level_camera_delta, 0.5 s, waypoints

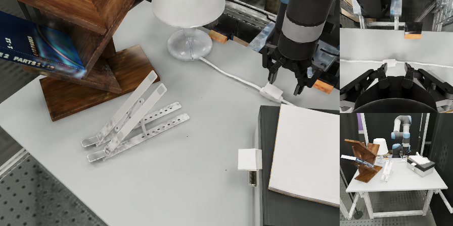R 232 610 544, 0 100 0, 79 0 -62, 53. Camera 675, -5 79 61, 100 7 0

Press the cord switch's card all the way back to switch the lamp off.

R503472496500501500531
